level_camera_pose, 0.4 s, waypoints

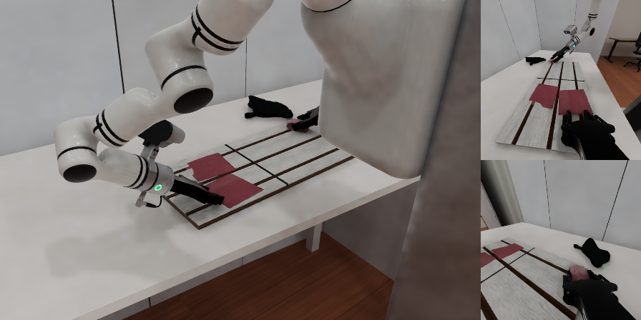R 169 546 1137, -79 53 31, 37 0 93, 48. L -56 546 789, 57 61 56, 70 0 -71, 40. Camera 576, 1 51 86, 100 -1 0
R542637534421553531537500593048 L486637447557561556570500429040

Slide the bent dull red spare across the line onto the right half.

R542637534421553531537500593041 L491637451558557558570500429038
